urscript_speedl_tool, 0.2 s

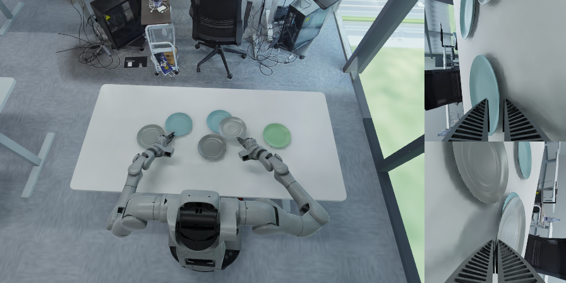R 180 1346 723, -42 55 73, -27 -84 48, 4. L -245 1390 774, 35 49 79, -20 87 -45, 24. Camera 1416, 1 89 46, 100 -1 0

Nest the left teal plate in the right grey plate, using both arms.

speedl(in_tool([0.262, -0.023, -0.034, 0.07, 0.36, -0.25]), a=5) # right
rq_move(255) # right
speedl(in_tool([0.000, -0.011, 0.027, 0.00, -0.03, -0.01]), a=5) # left
rq_move(242) # left
